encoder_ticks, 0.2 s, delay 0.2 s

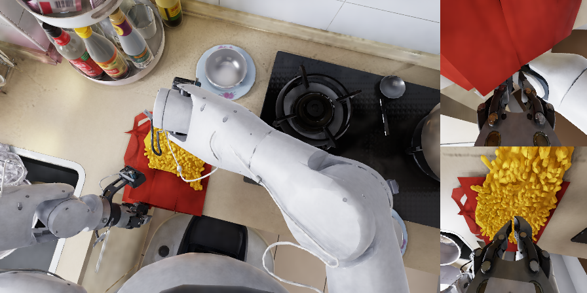R joints -156 115 137 -62 95 46 28, 361 173 48, 2 12 -99, 8 -99 -12, 4. L joints 100 14 -48 -139 -13 5 -16, 116 222 4, 0 -50 -86, -16 -85 50, 6. Camera 230 40 807, 16 4 -99, 24 -97 0
275,3360,3609,1346,3130,2571,2369,4,3189,2208,1505,463,1899,2108,1866,6

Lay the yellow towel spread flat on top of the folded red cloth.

260,3376,3598,1382,3118,2568,2392,4,3189,2208,1505,463,1899,2108,1866,5
